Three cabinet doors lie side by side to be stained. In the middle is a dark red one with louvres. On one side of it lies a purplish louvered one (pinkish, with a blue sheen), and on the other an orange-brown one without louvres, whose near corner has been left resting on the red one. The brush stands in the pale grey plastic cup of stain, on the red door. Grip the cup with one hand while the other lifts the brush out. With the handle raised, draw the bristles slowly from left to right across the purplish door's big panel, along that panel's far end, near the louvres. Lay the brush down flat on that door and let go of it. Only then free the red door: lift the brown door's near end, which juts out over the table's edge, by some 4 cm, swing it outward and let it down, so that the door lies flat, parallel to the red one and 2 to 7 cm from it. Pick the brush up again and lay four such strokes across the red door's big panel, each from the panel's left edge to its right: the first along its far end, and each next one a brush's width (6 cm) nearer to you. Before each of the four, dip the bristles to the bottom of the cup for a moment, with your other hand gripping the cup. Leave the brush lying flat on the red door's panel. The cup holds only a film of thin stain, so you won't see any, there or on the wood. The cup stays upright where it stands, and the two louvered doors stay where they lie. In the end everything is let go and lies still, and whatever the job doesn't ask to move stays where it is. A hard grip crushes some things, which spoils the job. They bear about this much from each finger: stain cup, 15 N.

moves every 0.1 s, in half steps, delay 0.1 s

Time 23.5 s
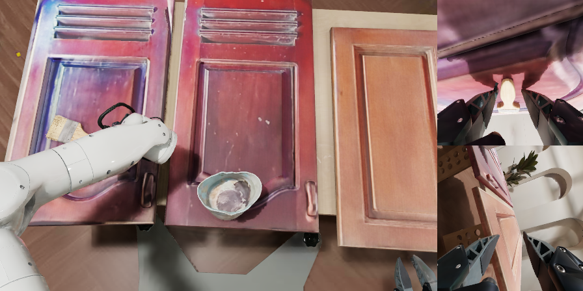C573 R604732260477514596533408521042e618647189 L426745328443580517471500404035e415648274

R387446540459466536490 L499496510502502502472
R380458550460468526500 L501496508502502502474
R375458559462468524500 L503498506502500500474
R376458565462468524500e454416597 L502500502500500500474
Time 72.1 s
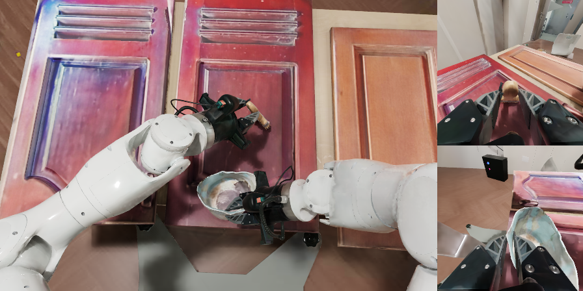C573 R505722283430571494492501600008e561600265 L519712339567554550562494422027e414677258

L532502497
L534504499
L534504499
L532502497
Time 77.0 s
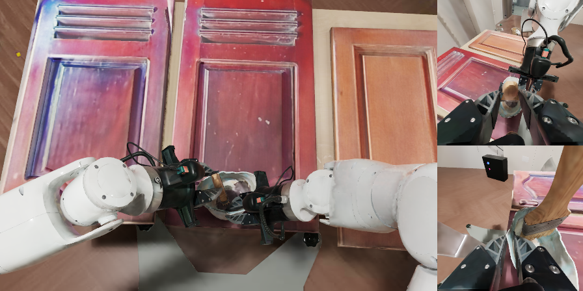C573 R505722283430571494492501600008e561600265 L499695293566572521533497406027e387646241

L508576495
L504554496
L502530500
L500522500
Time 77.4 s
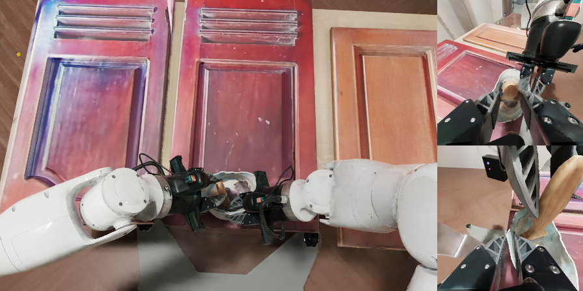C573 R505722283430571494492501600008e561600265 L500708292566572520533496406027e388650243

L500510502
L498506502
L498504500
L498504500
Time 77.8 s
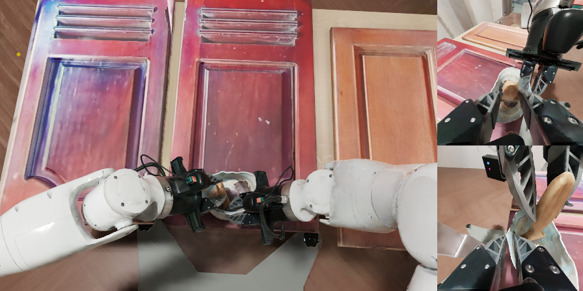C573 R505722283430571494492501600008e561600265 L501709292566572520533495406027e388651243

L498504500
L498504500
L498504500
hold
L494466501
L490430501
L490384505
L490360503
L487352507
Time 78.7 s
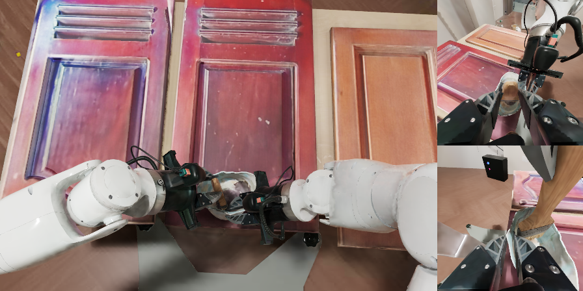C573 R505722283430571494492501600008e561600265 L498694292565573519534494406027e387646242

L485356510
L476410563507490491490
L469460614511480485490
R500500500500500500520 L456510617507476485490
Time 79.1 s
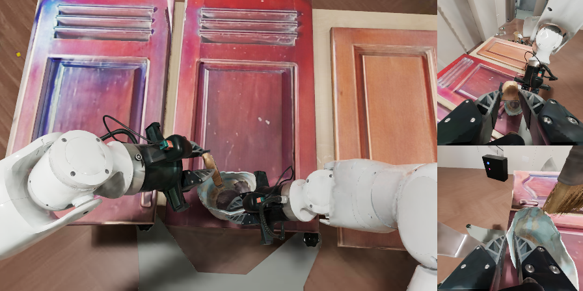C573 R505722283430571494492501600008e561600265 L494672301567570525538496407027e386641241

R500500500500500500520 L454534603505478485490
R500500500500500500512 L445578570503480488490
L440606546503482490490
R516466498 L439622530499484492490
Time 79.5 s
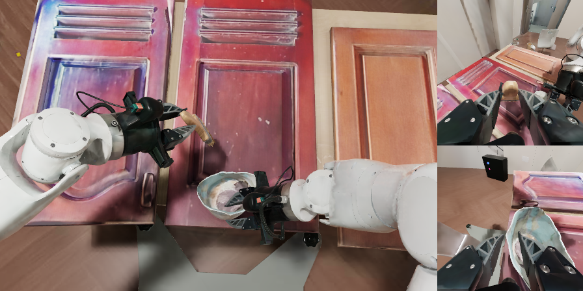C573 R505722283430571494492501600027e562599265 L484682320569560539551497414027e385643238

R530432495 L441616532501484492490
R568426501505508506500 L460596524501488494490
R600436500505514512500e602462433 L479578514500492496490
R628456493503520514500e631486424 L499556508
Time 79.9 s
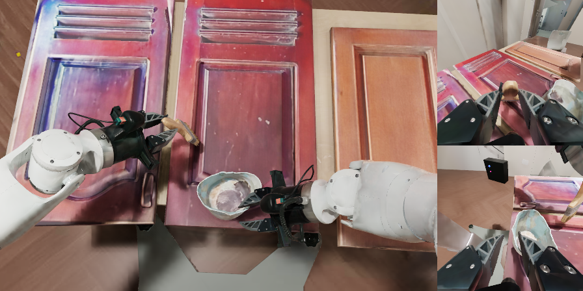C573 R515711280428569495493501600027e569592257 L474703326568556547559495419027e384645235

R632464495504526518500 L504548504
R636472492502526518500 L514532503
R640474492502524516500e622524393 L518522500
R634476494503522514500e618534379 L528508499
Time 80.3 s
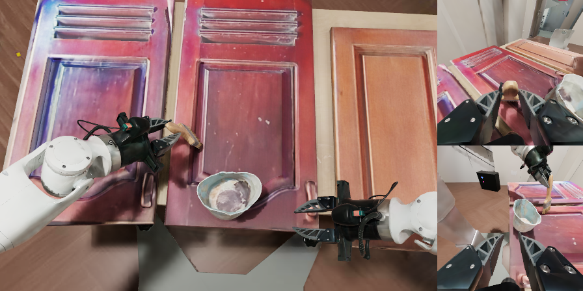C573 R543705276421561505507501600027e591592243 L476712327568556547560495420027e386649238

R621472502508524515500 L532504497
R591478503505518512500 L538502494
R567486503503512508500e545530431 L537502492e511526509
R533492505502506504500e540530438 L539502492e511528509
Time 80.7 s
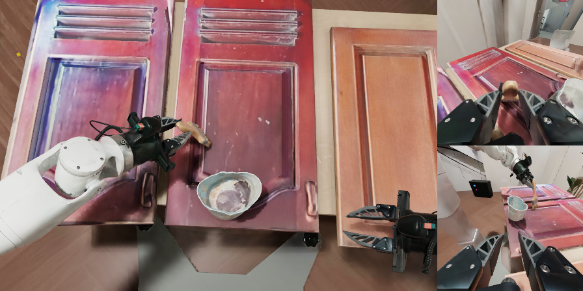C573 R565701274418555515519502598027e606597226 L482712328568555548560495420027e388652240

R509492511506504503500 L537502492
R501494506 L537502492
R500498504 L538502494
Re513516475 L538502494
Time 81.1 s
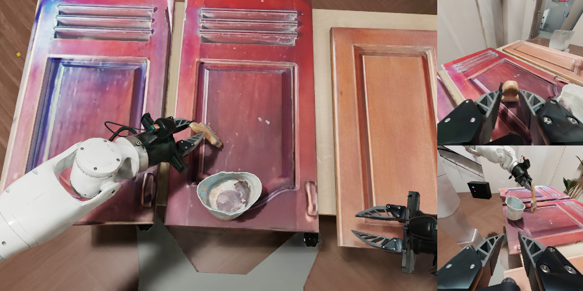C573 R567700275417553518521500598027e611600219 L489712327568555548560495420027e390656242

Re517518468 L537502492
R499494506 L537502492
L539502492
L537502492
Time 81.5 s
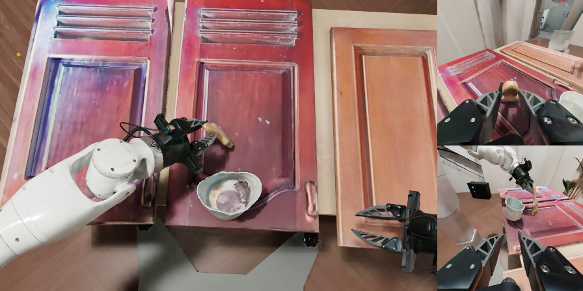C573 R567700275417553518521500598027e613602216 L496712327568555548560495420027e393660246

L537504492
Re510514479 L537504492
Re510514479 L537502492
R498498504 L535502492
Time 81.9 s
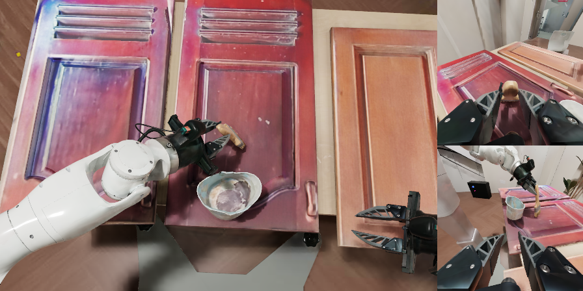C573 R567700275417553518521500598027e613603215 L503712326568555548560495420027e396663249

R500500500 L538502494
L538502494e523528512
L536502494e525528510
L534502497
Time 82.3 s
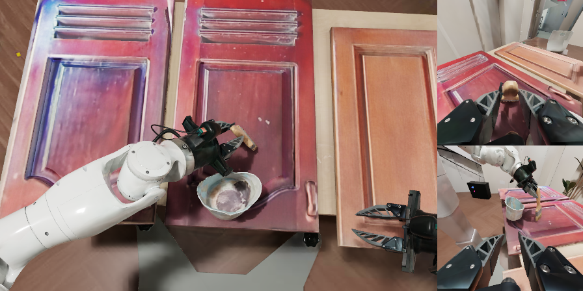C573 R567700275417553518521499598027e614604214 L511712325569555547560495420027e401667252

L534502497
L534502497
Re505506489 L536502496
Re505506489 L536504496
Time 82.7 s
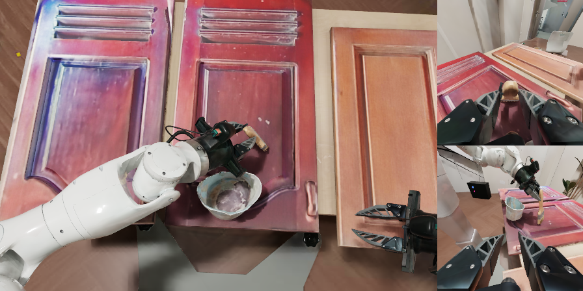C573 R567700275417553518521500598027e614604213 L517712325569555548560495420027e405671254

L536504496
L534502497
L534502497
L534502497
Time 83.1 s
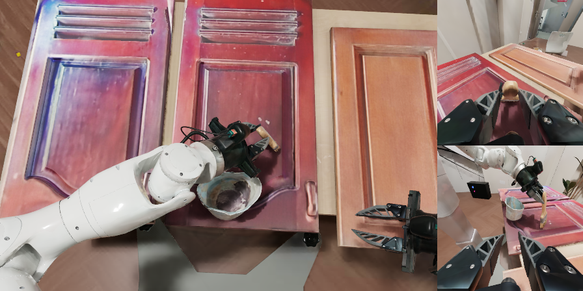C573 R567700275417553518521500598027e614605212 L525712325569555548560495420027e411674257

L536502494
L536502494
L536502496
L534504497e533520505
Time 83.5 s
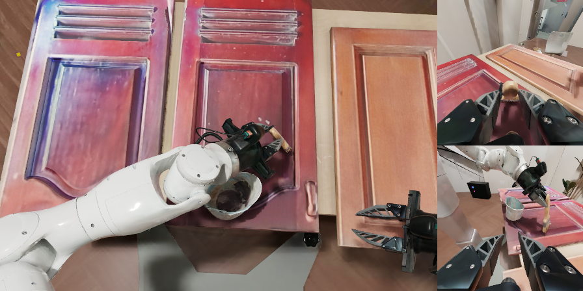C573 R567700275417553518521499598027e615605212 L532712324569555548560495420027e416677259

L534504497e533520505
L534502497
L532502497
L520502498
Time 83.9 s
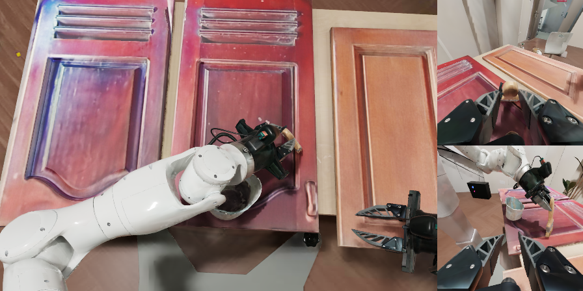C573 R567700275417553518521500598027e615605212 L539712324569555548560495420027e422680261

L506502499
hold
hold
L505476506504510516490
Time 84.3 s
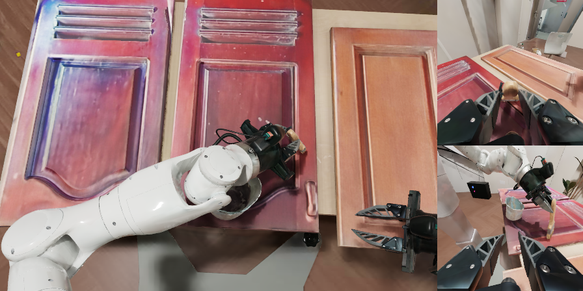C573 R567700275417553518521500598027e615605212 L540712323569555547560494420027e424680262

L511448511507520529490
L515450527512532541490
L514468537515540553490
L507484546518540558490e559354586
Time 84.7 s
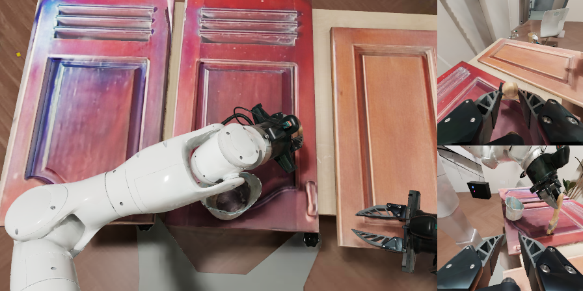C573 R567700275417553518521500598027e615605212 L542706326560570539543513411027e430668272

L506486544518540558490e574338571
L494502543518540562490
L490514537518540562490
L481526534518540562490
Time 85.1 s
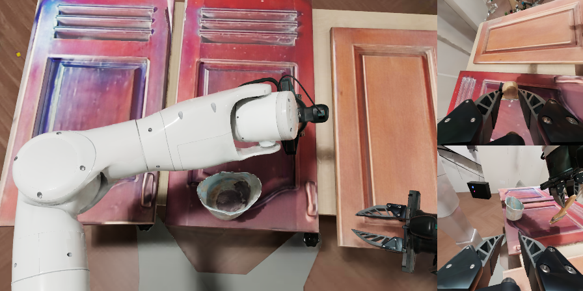C573 R567700275417553518521500598027e615605212 L542706334537587533504534406027e446640285

L477530530518540562490
L473536529518540562490
L473538529516540561490
L462548526516540561490
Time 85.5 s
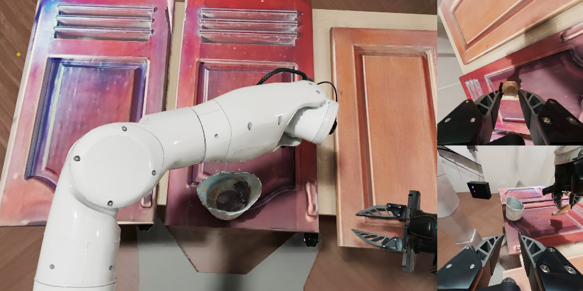C573 R567700275417553518521500598027e615605212 L538713339507592538459537417027e467626284

L454558523518540562490
L447568517516540563490
L445574514514540561490
L449566511513534553490
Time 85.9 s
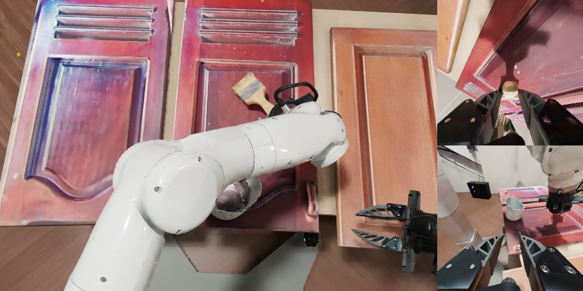C573 R567700275417553518521500598027e615605212 L529726344481584551423520439027e483629279

L459558508511528545490e523560488
L476548504507516525490e506558495
L489546495501504508490
L494534501
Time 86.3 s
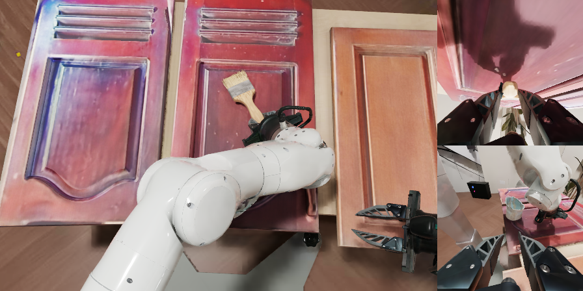C573 R567700275417553518521500598027e615605212 L523737345470573561411502454027e488640276

L498532500
L502526496
L502518496e490528501
L502508496e488520503
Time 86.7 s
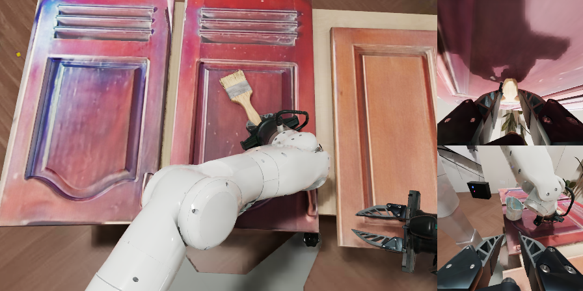C573 R567700275417553518521500598027e615605212 L522742346470572562411501455027e489645275

L497506492
L499502494
L500502496
L498502496
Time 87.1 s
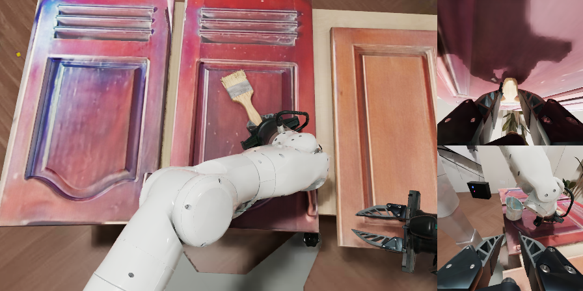C573 R567700275417553518521500598027e615605212 L522743346470572562411502455027e488647275

L500502496
hold
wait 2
L500502498498500500519
L500502498498500500519
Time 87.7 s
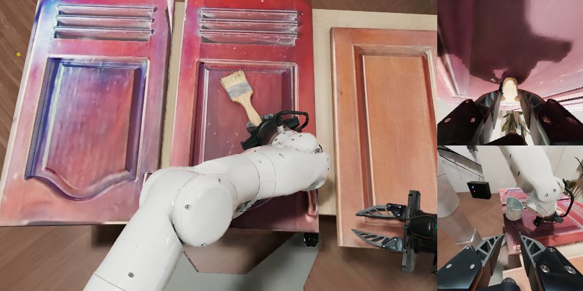C573 R567700275417553518521500598027e615605212 L522743346470573561411501454028e488647275

L500500500500500500516
hold
hold
hold
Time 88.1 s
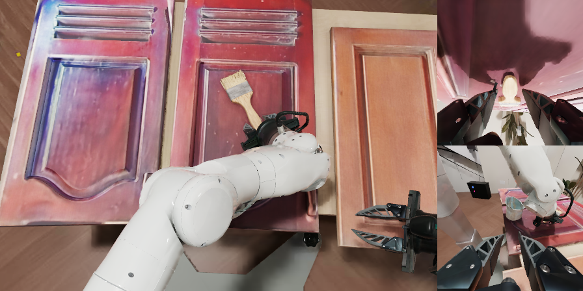C573 R567700275417553518521500598027e615605212 L522743345470573561411501455045e487646276

hold
L505472491
L510446481
L514412480
L510392481
L509390487e467428515
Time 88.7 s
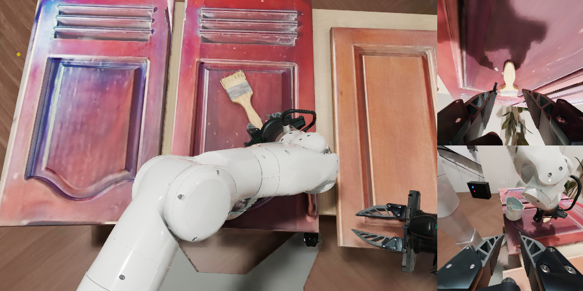C573 R567700275417553518521500598027e615605212 L524730342469573561411501454045e486636277

L507402491e467444511
L507432491
L508448495
L502476496
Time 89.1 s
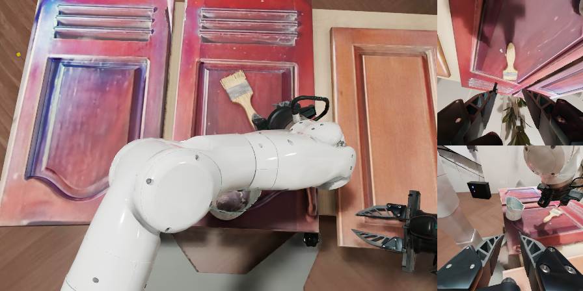C573 R567700275417553518521500598027e615605212 L525712340469573561411501454045e481624279

L502492500
hold
hold
hold
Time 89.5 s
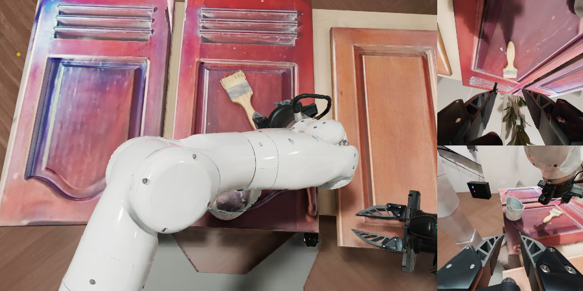C573 R567700275417553518521500598027e615605212 L525710340470573561411501454045e481622279

hold
hold
hold
hold
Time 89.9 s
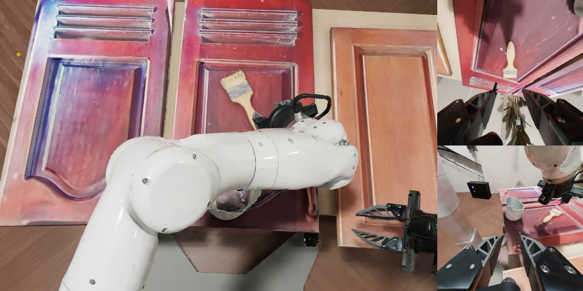C573 R567700275417553518521500598027e615605212 L525710340470573561411501454045e481622279

hold
hold
hold
hold
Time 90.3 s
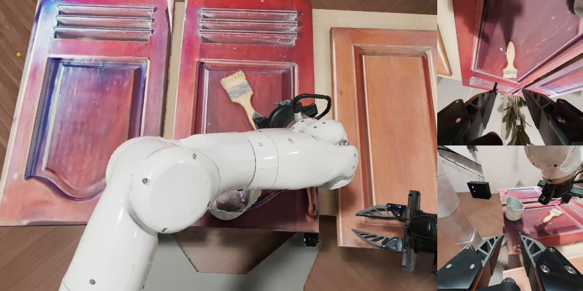C573 R567700275417553518521500598027e615605212 L525710340470573561411501454045e481622279

hold
hold
hold
hold
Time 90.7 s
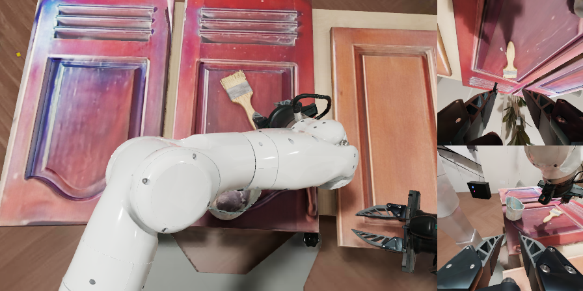C573 R567700275417553518521500598027e615605212 L525710340470573561411501454045e481622279

done
